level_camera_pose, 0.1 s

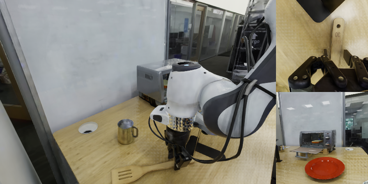R 124 428 338, 1 100 0, 23 0 -97, 45. Camera 444, 0 41 91, 100 1 0
R531607335501600500523500403045

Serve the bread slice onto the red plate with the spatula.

R530607334500600500521500402045
